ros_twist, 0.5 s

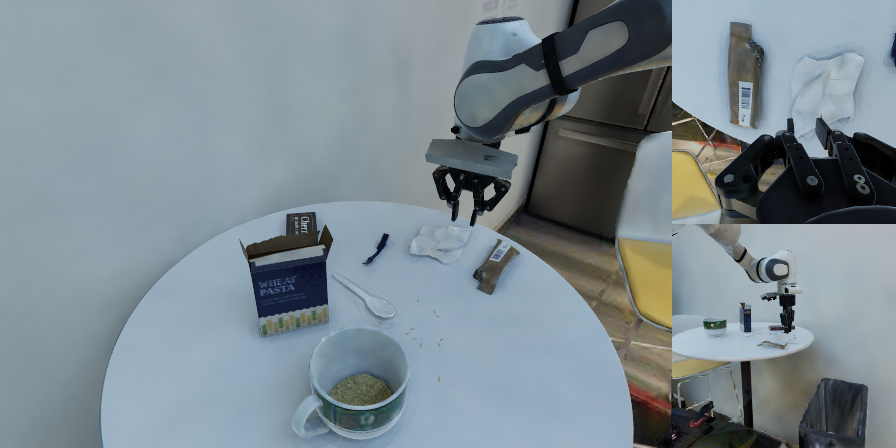R 594 -257 63, 2 -1 -100, 100 2 2, 29. Camera 434 443 508, 45 -70 -55, -85 -52 -3

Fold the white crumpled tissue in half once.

twist: {linear: {x: 0.000, y: 0.001, z: 0.054}, angular: {x: 0.00, y: 0.00, z: 0.01}}
gripper: {position: 0.029}
